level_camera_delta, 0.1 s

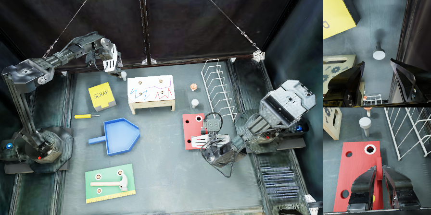R 182 927 326, -2 62 78, 100 -1 4, 10. L -215 893 617, 17 99 0, -8 1 100, 54. Camera 983, -1 91 42, 100 2 0

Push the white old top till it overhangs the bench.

R498511493501499501490 L501497502501500499501
